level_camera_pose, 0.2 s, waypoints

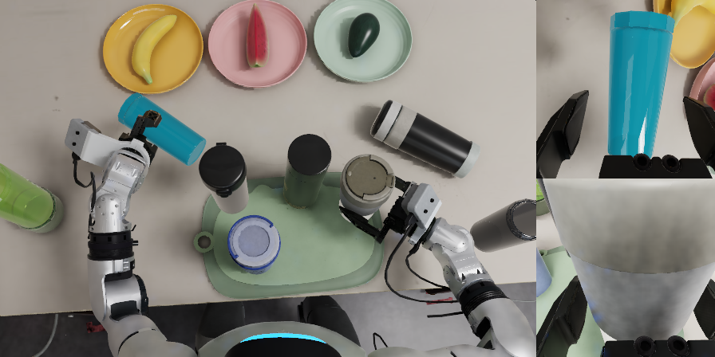R 149 837 212, -83 10 55, 55 5 83, 76. L -218 864 321, 0 76 65, 47 -58 67, 82. Camera 939, 0 96 27, 100 0 0
R537709303417510555555505583076 L446716330500576565547442567082

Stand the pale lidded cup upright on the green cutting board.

R536711302418501557557501582035
